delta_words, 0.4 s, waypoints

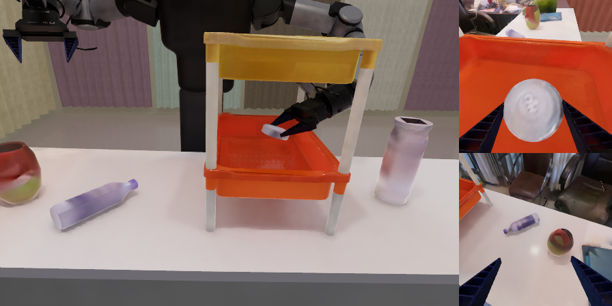R -483 81 769, 34 62 -70, -90 1 -43, 103. L 152 259 788, -89 39 -24, -25 1 97, 82. Camera 412, 2 40 92, 100 -4 0

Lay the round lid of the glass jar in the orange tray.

L left 17 down 13 away 2 tipaway 1 cw 3 tipright 7 close 41
